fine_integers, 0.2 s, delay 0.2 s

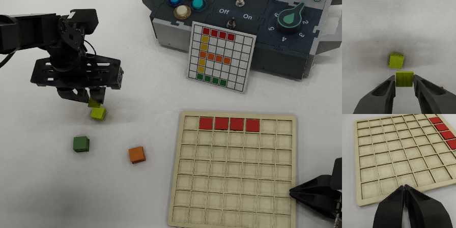R 190 -93 18, 23 81 -54, 96 -28 -1, 0. L 343 269 73, 1 -1 -100, -7 -100 0, 22. Camera 0 4 729, 42 16 -89, 7 -99 -14
19016,-9292,1842,-18816,-13968,-10098,0,34322,26906,7267,31352,-1036,149,2190

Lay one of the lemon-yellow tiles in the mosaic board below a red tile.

19020,-9362,1556,-18918,-14038,-9971,0,32554,20266,6517,31345,-1200,64,1188
